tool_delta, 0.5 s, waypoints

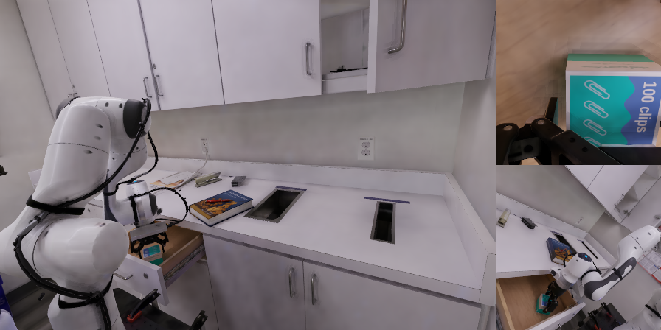R -483 619 907, -1 100 1, -90 0 -44, 88. Camera 492, -3 27 96, 99 10 0

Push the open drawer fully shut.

R501503421503499510500
